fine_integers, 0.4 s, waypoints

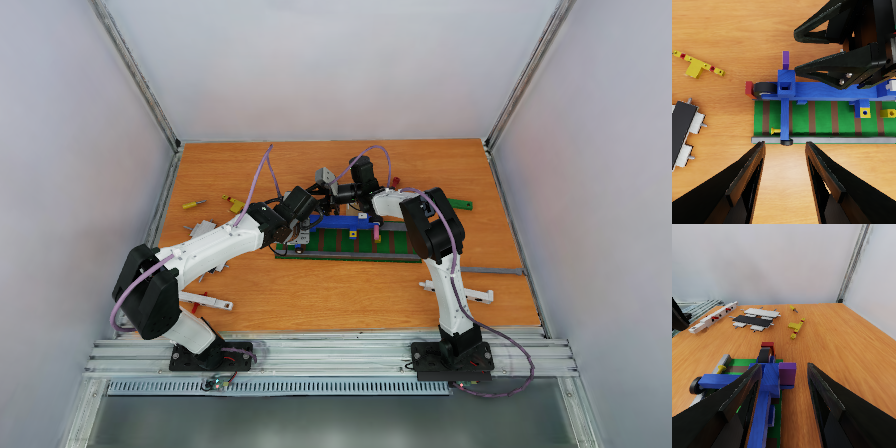R 425 71 106, 2 97 -23, 100 -2 0, 47. L 298 103 141, 51 -4 -86, -5 -100 1, 42. Camera -173 -9 944, 52 0 -85, 0 -100 0
42491,7063,10594,-13971,-13678,-11007,4672,29822,10264,14060,30063,-662,8166,4196

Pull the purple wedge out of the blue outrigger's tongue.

43025,8770,9041,-14282,-13543,-11067,4630,29839,10279,14068,30065,-660,8171,4242
